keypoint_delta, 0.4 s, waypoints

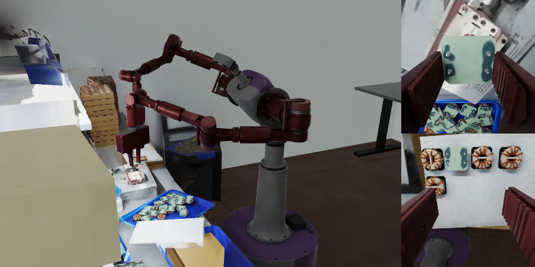R -336 690 1897, -5 100 -3, -39 1 92, 48. L -301 725 1605, 0 100 1, 60 -1 80, 35. Base. Head 0 55. Camera 873, 0 34 94, 100 0 0

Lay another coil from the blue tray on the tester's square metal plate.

R498499502502499496499500504 L499515498495500493508501510 B500500498 E500499
